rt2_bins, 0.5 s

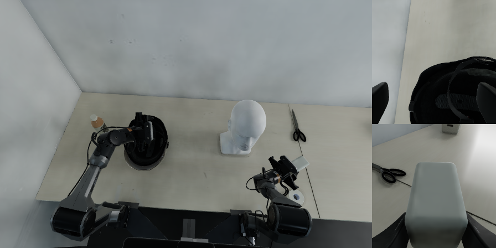R 233 -488 146, 45 -82 -35, -86 -50 5, 50. L 330 168 266, 60 -46 -65, -76 -8 -64, 88. Camera -85 -1 1012, 52 2 -86, 6 -100 2

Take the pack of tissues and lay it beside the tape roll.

0 133 111 82 141 133 82 236 128 128 128 128 128 128 24
